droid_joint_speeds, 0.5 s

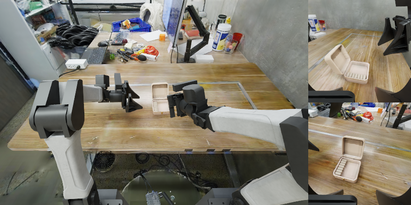R joints 28 87 45 13 11 4, 383 -79 102, 84 24 -49, 29 -96 3, 74. L joints 2 116 72 -4 72 45, 439 114 87, 24 -94 -23, -97 -25 3, 74. Camera -74 30 620, 69 1 -72, -1 -100 -2

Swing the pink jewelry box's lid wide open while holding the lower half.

[0.00, 0.00, -0.01, 0.01, 0.00, 0.00, 0.00, 0.00, 0.00, 0.00, 0.00, 0.00, 0.00, 0.00]
